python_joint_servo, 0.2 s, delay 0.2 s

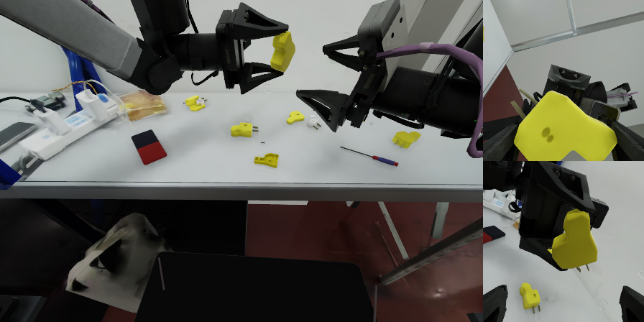R joints 37 92 28 64 -17 -30, 308 -102 207, 58 81 -1, 71 -50 50, 80. L joints -37 127 79 53 61 -83, 347 -41 224, -13 -99 4, -20 7 98, 65. Camera -6 4 338, 69 3 -72, 3 -100 -2
right.servo_j([0.653, 1.611, 0.489, 1.113, -0.295, -0.520])
right.gripper.move(0.080)
left.servo_j([-0.642, 2.215, 1.378, 0.929, 1.058, -1.443])
left.gripper.move(0.065)

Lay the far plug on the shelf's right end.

right.servo_j([0.651, 1.603, 0.496, 1.152, -0.288, -0.506])
right.gripper.move(0.081)
left.servo_j([-0.642, 2.200, 1.373, 0.945, 1.052, -1.446])
left.gripper.move(0.054)
